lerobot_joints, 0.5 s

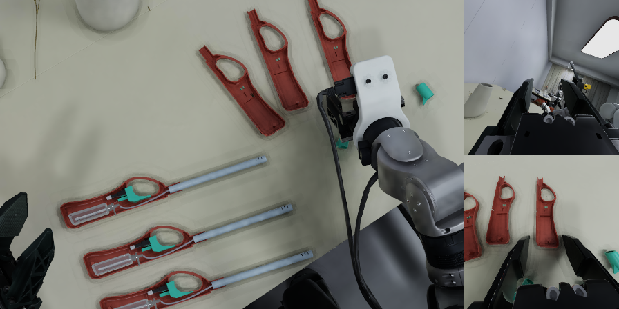R joints -14 -22 -24 -21 34 68 -16, 303 -287 10, 73 -22 -65, -29 -96 0, 49. L joints -36 25 18 0 -66 39 -57, 312 97 256, 32 -77 55, -92 -11 39, 45. Camera 157 -11 827, 19 -12 -97, -54 -84 0
{"right_j1.pos": -14.4, "right_j2.pos": -22.0, "right_j3.pos": -23.8, "right_j4.pos": -20.6, "right_j5.pos": 34.1, "right_j6.pos": 67.9, "right_j7.pos": -16.2, "right_grip.pos": 60, "left_j1.pos": -35.7, "left_j2.pos": 25.3, "left_j3.pos": 18.5, "left_j4.pos": 0.5, "left_j5.pos": -65.8, "left_j6.pos": 39.3, "left_j7.pos": -57.1, "left_grip.pos": 54}

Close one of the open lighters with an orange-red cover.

{"right_j1.pos": -14.7, "right_j2.pos": -21.7, "right_j3.pos": -23.7, "right_j4.pos": -20.6, "right_j5.pos": 33.6, "right_j6.pos": 67.9, "right_j7.pos": -16.4, "right_grip.pos": 24, "left_j1.pos": -35.7, "left_j2.pos": 25.3, "left_j3.pos": 18.5, "left_j4.pos": 0.5, "left_j5.pos": -65.8, "left_j6.pos": 39.3, "left_j7.pos": -57.1, "left_grip.pos": 54}
